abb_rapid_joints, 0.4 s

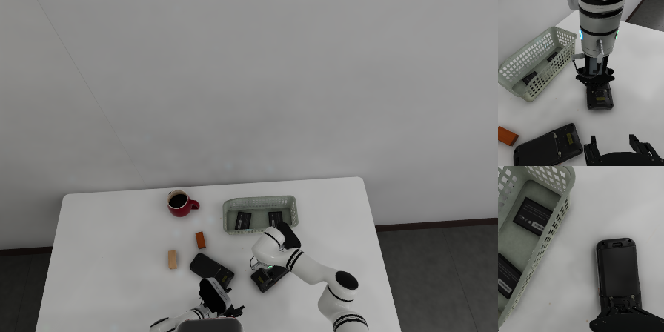R joints 62 113 57 54 53 -81 -72, 345 -80 45, 0 0 -100, -85 -52 0, 0. L joints -11 -100 -38 -124 -17 65 165, 243 26 101, 34 -46 -82, -81 -59 0, 61. Camera 71 -19 1275, 49 -1 -87, -3 -100 0
T_ROB_R: MoveAbsJ [62.0,113.3,56.7,54.2,52.5,-80.9,-72.0], vmax, fine, tool0;
T_ROB_R: g_MoveTo 0.0;
T_ROB_L: MoveAbsJ [-10.8,-100.2,-37.6,-123.9,-16.8,64.8,165.3], vmax, fine, tool0;
T_ROB_L: g_MoveTo 60.6;

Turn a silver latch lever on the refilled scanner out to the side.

T_ROB_R: MoveAbsJ [61.8,114.8,56.4,50.5,52.0,-78.3,-73.2], vmax, fine, tool0;
T_ROB_L: g_MoveTo 62.0;
